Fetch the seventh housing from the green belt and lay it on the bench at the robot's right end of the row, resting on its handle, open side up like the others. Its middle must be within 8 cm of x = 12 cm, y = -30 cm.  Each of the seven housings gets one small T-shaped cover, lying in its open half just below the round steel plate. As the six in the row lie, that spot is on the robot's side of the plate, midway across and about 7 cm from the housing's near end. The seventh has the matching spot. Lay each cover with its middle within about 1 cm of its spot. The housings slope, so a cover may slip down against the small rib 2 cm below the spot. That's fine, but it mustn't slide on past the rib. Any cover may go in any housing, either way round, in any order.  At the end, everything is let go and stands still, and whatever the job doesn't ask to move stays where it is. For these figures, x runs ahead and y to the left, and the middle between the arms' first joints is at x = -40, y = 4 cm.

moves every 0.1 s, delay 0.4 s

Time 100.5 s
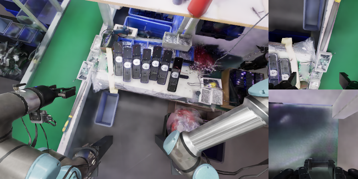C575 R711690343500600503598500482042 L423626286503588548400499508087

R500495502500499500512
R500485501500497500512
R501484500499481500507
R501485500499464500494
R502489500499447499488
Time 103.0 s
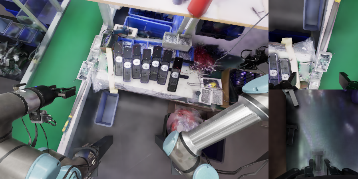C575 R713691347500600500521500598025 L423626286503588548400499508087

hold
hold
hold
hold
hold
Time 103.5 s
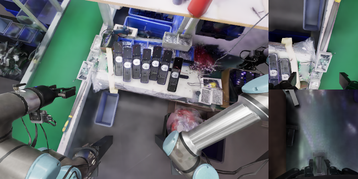C575 R712692346500600499521501598025 L423626286503588548400499508087

hold
R500498500500500500475
R501498500500500500475
R501498500500500500475
R501498500
R498486501500500500485
R496474502501500500491
R478457506504500499491
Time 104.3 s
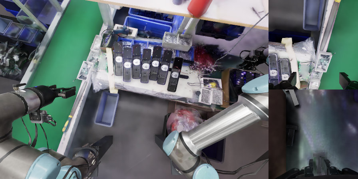C575 R712692346500600499521501598013 L423626286503588548400499508087

R460441510507500498491
R437437511510500498491
R419437511512500497491
R407445497515500497491
R400454484517500497491
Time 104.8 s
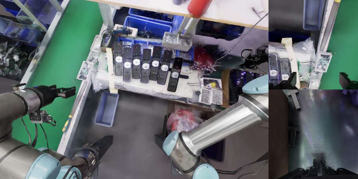C575 R710686347500600500520500598010 L423626286503588548400499508087

R398466465518500496491
R398475451518500496491
R399482440518500496491
R400486434518500496491
R402489430518500496491
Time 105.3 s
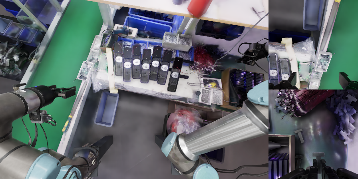C575 R685670347503599514520485597010 L423626286503588548400499508087

R403491428519500496491
R406494425514500497491
R409497421510500498491
R409500421506500499491
R408503422503500500491
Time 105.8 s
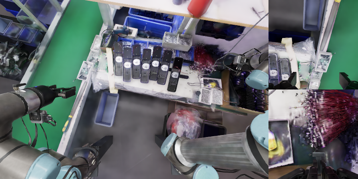C575 R652665326507594534519465592010 L423626286503588548400499508087

R401505440502499500491
R394506457501497500491
R390506483501496500491
R387505503500495500491
R386505518500494500491
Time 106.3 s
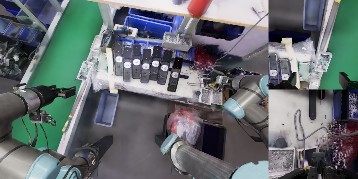C575 R624664304508591540518459589010 L423626286503588548400499508087

R386504527500494500491
R385505532500494500491
R385503536501494500491
R385504537501494500491
R384504537501494500491
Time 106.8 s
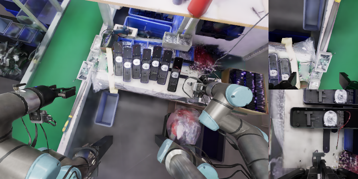C575 R594666304506591540514459590010 L423626286503588548400499508087

R384504538501493500491
R384504538501493500491
R385507538500493500491
R385510539500494500491
R392517537500494500491
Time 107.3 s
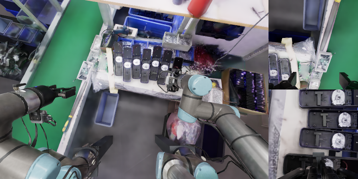C575 R560667315503591541508459591010 L423626286503588548400499508087

R398522537500495500491
R416523531500495500491
R433523526500496500491
R455517517
R473511511
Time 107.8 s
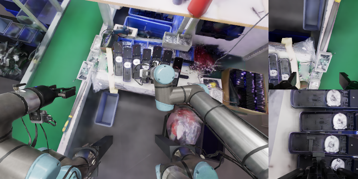C575 R527670327501591541501459591010 L423626286503588548400499508087

R485506506
R493502503
R497501502
hold
R502499500
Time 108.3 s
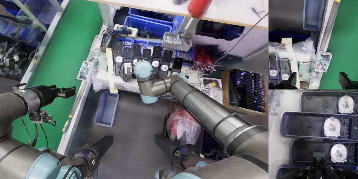C575 R511676333499591541498459591010 L423626286503588548400499508087

R503499499
R503499499
R503499499
R502499499
R501499499
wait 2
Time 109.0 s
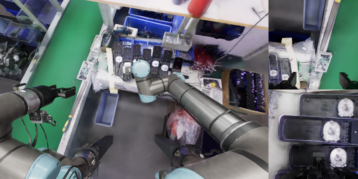C575 R510676333499591541498459591009 L423626286503588548400499508087

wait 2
R497507502500502500491
R495513504
R495518507
R496520509
R497519508
R499517508
R499513506
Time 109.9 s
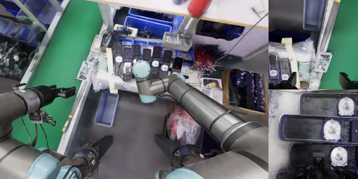C575 R509678334500591541499459591009 L423626286503588548400499508087

R500509504
R500506503500501500514
R500504503500501500511
R500492497500501500511
R500480492500501500511
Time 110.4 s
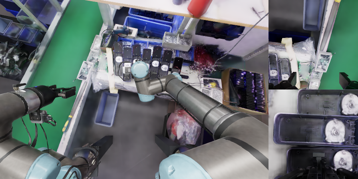C575 R509682335500591541500459591009 L423626286503588548400499508087

R513465481500501500508
R526452472501502500500
R551455466500503500500
R573461464500504500500
R589473463500505500500
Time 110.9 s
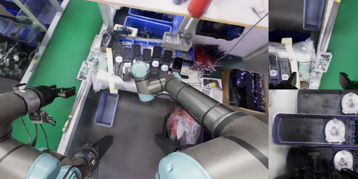C575 R510679334500591541501459591020 L423626286503588548400499508087

R599483463500505500500
R604490462500505500500
R607493463500505500500
R608495463500505500500
R609496463500505500500
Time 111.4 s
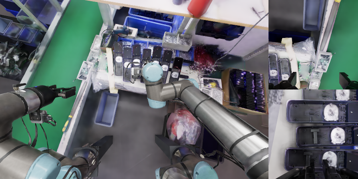C575 R528669325502591541504459591020 L423626286503588548400499508087

R609496463500505500500
R608497462500506500500
R608497462500506500500
R608497462500506500500
R609497464500506500500
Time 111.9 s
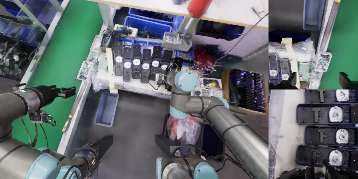C575 R561667314504591541509459591020 L423626286503588548400499508087

R609497465500505500500
R610496475500505500500
R611496484500505500500
R610494502500504500517
R609492518500503500517
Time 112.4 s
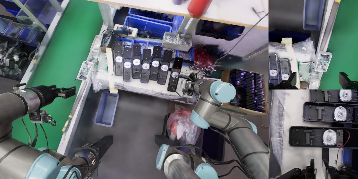C575 R594666304506591541514459590020 L423626286503588548400499508087

R605493535500501500529
R602493547500500500529
R596496556497507501527
R591499562495514502519
R585504564489529504512
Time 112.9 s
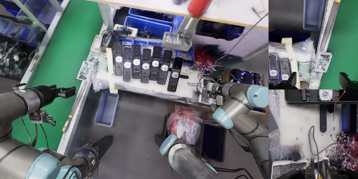C575 R626664303508591541518459589029 L423626286503588548400499508087

R579508565484542506507
R573512566480552508500
R569515566478559509500
R556524555476562509500
R543532545476564509500
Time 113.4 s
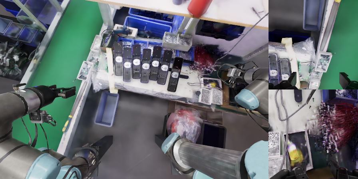C575 R657663322512594531537467586056 L423626286503588548400499508087

R527541530476563508500
R515547519476562508500
R508552512480549506500
R503555508485537505500
R501550505490523503500
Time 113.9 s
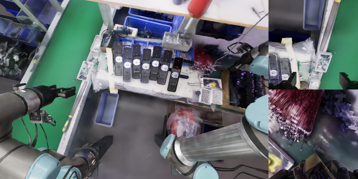C575 R672671338512599499586491551056 L423626286503588548400499508087

R500545503494513501500
R500536502497507501500
R500529501498503500500
R500520501
R500513501
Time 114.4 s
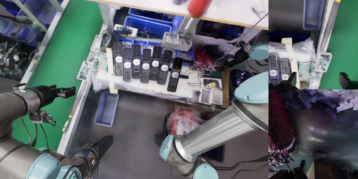C575 R674686340503598481599500517056 L423626286503588548400499508087

R499508501
R499505500
R499503500
R499502500
hold
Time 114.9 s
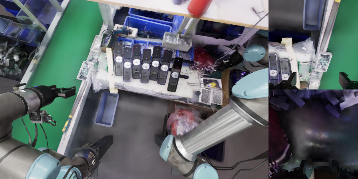C575 R674691340503598480599500515056 L423626286503588548400499508087

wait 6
R500500501
R500500500500500500460
R500500500500500500460
R500500500500500500460
hold
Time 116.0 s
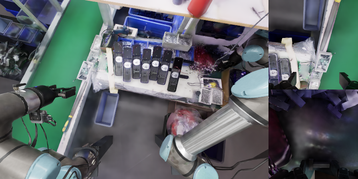C575 R674692341503598480599500515056 L423626286503588548400499508087

R502496507505500501460
R504492514509500501460
R506493527515500502460
R509493536520500503460
R509495537520500503490
